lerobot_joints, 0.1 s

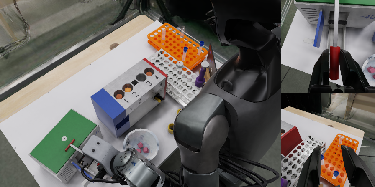R joints 17 -57 -29 -20 52 19 40, 259 -250 243, 79 49 -38, 52 -86 -2, 30. L joints 18 22 48 -49 -65 83 24, 142 293 120, 54 22 -81, 33 -94 -4, 14. Camera -75 345 773, 41 -36 -84, -66 -75 0
{"right_j1.pos": 17.1, "right_j2.pos": -57.1, "right_j3.pos": -29.4, "right_j4.pos": -19.6, "right_j5.pos": 52.5, "right_j6.pos": 19.0, "right_j7.pos": 39.7, "right_grip.pos": 36, "left_j1.pos": 17.7, "left_j2.pos": 22.0, "left_j3.pos": 47.9, "left_j4.pos": -48.7, "left_j5.pos": -65.0, "left_j6.pos": 83.4, "left_j7.pos": 23.9, "left_grip.pos": 18}

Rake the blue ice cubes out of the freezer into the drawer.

{"right_j1.pos": 17.1, "right_j2.pos": -57.1, "right_j3.pos": -29.4, "right_j4.pos": -19.6, "right_j5.pos": 52.5, "right_j6.pos": 19.0, "right_j7.pos": 39.7, "right_grip.pos": 36, "left_j1.pos": 23.4, "left_j2.pos": 25.3, "left_j3.pos": 48.8, "left_j4.pos": -48.0, "left_j5.pos": -74.9, "left_j6.pos": 84.9, "left_j7.pos": 27.6, "left_grip.pos": 0}
